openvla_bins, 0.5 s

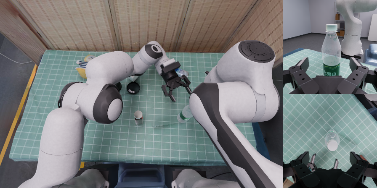R 242 26 618, 2 36 93, -73 64 -23, 85. L 208 14 769, 47 86 -20, -88 44 -16, 85. Camera 889, -1 -37 -93

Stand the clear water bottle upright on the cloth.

128 128 128 128 128 128 255 128 128 128 128 128 128 254
